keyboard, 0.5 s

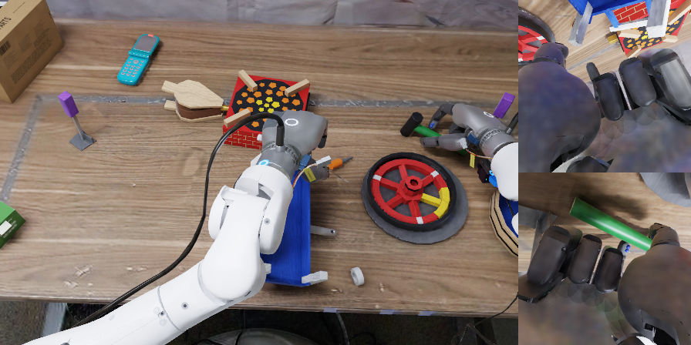R 364 825 660, -41 87 29, -56 2 -83, 33, tips -54 -138 239, -50 -181 238, -21 -141 139, -5 -146 136, 10 -155 126. L 112 697 507, 26 93 26, -8 -25 96, 33, tips -47 142 228, -47 184 227, -19 147 133, 3 148 132, 18 156 121. Camera 848, 1 83 56, 100 -1 0

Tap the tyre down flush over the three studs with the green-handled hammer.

R> f1 x33 thumb 5 -9 -3 index 4 9 -3 L> z2
